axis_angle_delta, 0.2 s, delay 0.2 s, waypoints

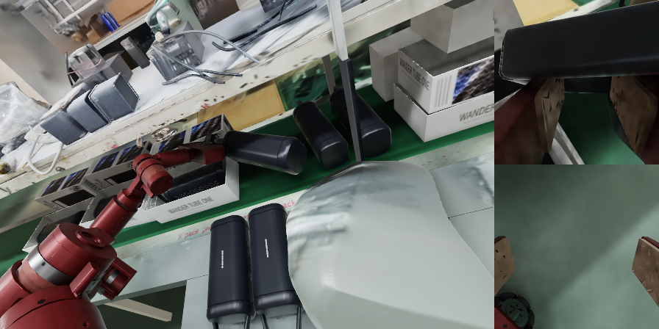R 448 -409 -231, 36 0 -93, 1 -100 0, 74. L 606 659 164, 79 5 -61, 9 -100 3, 27. Base. Head 46 56. Camera 341 46 628, 32 68 -66, 59 -69 -42

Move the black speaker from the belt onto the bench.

right position: 0.0 -0.1 0.0; rotation: -0.21 -0.69 -0.69 0.1
left position: -5.5 1.9 2.0; rotation: -0.67 0.10 0.74 6.4; gripper: 6.7
base: 0.0 0.0 0.0
head: -0.2 -0.3
